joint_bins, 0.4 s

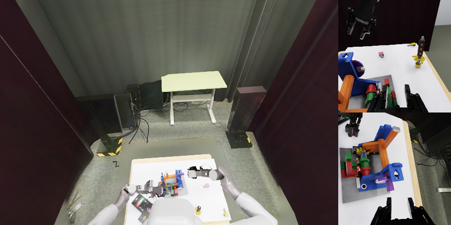R joints 21 59 -41 -102 4 7 41, 443 -156 208, 40 60 -69, 90 -9 44, 30. L joints -24 42 61 -76 -34 -22 -54, 333 27 157, -5 -97 -25, -100 5 0, 34. Camera -55 -9 1386, 71 -2 -71, -6 -100 -3

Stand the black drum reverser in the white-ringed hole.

128 128 128 128 128 128 128 114 135 108 145 102 157 149 155 141
